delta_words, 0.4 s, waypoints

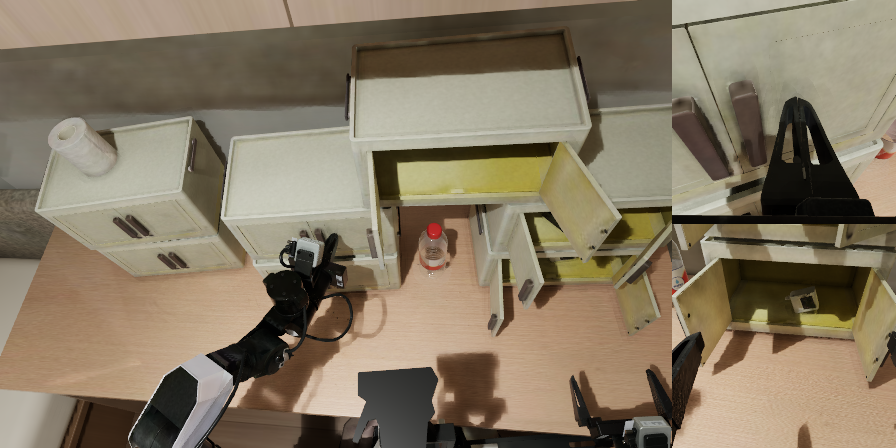R 318 850 140, -5 6 100, 100 -4 5, 111. L -130 762 391, 34 20 92, 94 1 -35, 0. Camera 1059, -14 87 48, 99 16 0

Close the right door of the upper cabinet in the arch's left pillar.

L right 4 down 1 near 1 cw 1
